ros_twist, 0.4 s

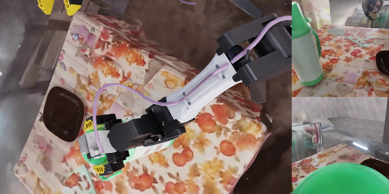R -524 75 165, -76 64 6, 64 77 -1, 92. L -280 391 148, -92 -37 -12, -38 93 -1, 94. Camera -107 -298 711, -33 46 -83, 43 -71 -56

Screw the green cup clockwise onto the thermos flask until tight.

right_twist: {linear: {x: 0.002, y: -0.003, z: 0.000}, angular: {x: 0.02, y: -0.01, z: -0.39}}
right_gripper: {position: 0.086}
left_twist: {linear: {x: 0.000, y: 0.000, z: 0.000}, angular: {x: 0.00, y: 0.00, z: 0.00}}
left_gripper: {position: 0.094}
